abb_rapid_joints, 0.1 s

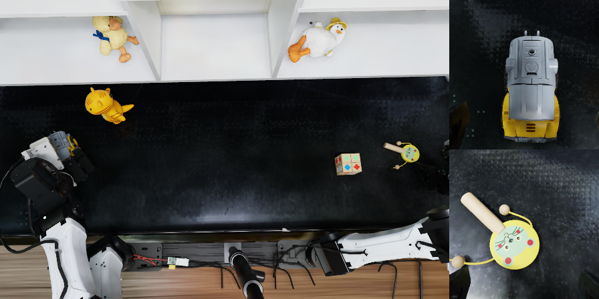R joints -70 118 79 -52 -43 -94, 232 -559 55, 64 24 -73, 38 -92 3, 75. L joints 34 53 20 -7 6 5, 244 395 85, 68 35 -65, 45 -89 0, 91. Camera 58 -2 880, 25 -2 -97, -2 -100 1
T_ROB_R: MoveAbsJ [-69.8,117.8,79.3,-52.2,-43.1,-93.9], vmax, fine, tool0;
T_ROB_R: g_MoveTo 74.7;
T_ROB_L: MoveAbsJ [34.4,53.2,20.0,-7.0,5.5,4.9], vmax, fine, tool0;
T_ROB_L: g_MoveTo 91.2;

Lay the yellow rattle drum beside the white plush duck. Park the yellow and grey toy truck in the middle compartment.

T_ROB_R: MoveAbsJ [-65.9,120.2,75.8,-45.7,-43.2,-88.7], vmax, fine, tool0;
T_ROB_R: g_MoveTo 74.4;
T_ROB_L: MoveAbsJ [33.0,68.5,19.5,5.2,3.6,2.8], vmax, fine, tool0;
T_ROB_L: g_MoveTo 92.0;
